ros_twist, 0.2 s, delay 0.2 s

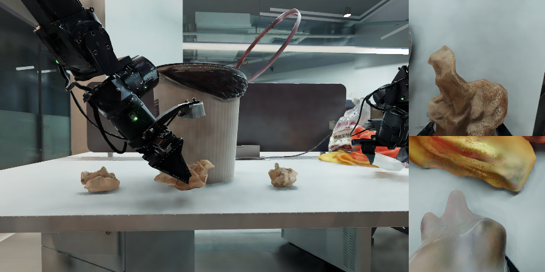R 605 -511 31, 59 -26 -76, -40 -91 0, 55. L 346 39 44, 28 -60 -75, -91 -41 -2, 42. Camera -33 -7 122, 100 2 -2, 2 -100 0

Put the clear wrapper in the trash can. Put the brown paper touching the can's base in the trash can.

right_twist: {linear: {x: -0.044, y: 0.055, z: 0.063}, angular: {x: 0.02, y: -0.05, z: 0.14}}
right_gripper: {position: 0.015}
left_twist: {linear: {x: -0.018, y: 0.025, z: 0.152}, angular: {x: -0.01, y: -0.05, z: 0.31}}
left_gripper: {position: 0.000}
